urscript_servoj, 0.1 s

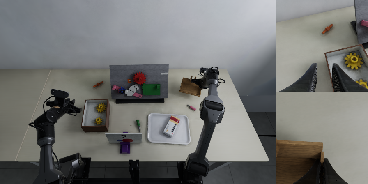R joints -7 138 -120 0 62 1, 526 -437 79, 26 -7 -96, -26 -96 0, 4. L joints 18 52 -44 -28 42 46, 270 332 280, 78 -3 -62, -14 -98 -14, 23. Camera -168 -41 1030, 56 3 -83, 4 -100 -1
servoj([-0.1208, 2.4030, -2.0871, -0.0028, 1.0755, 0.0257]) # right
rq_move(245) # right
servoj([0.3185, 0.9083, -0.7650, -0.4874, 0.7336, 0.8099]) # left
rq_move(195) # left

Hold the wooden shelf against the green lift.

servoj([-0.0627, 2.1356, -1.8243, 0.0242, 1.0276, 0.0690]) # right
rq_move(255) # right
servoj([-0.0254, 0.7666, -0.6909, -0.0126, 0.6228, 0.2662]) # left
rq_move(197) # left
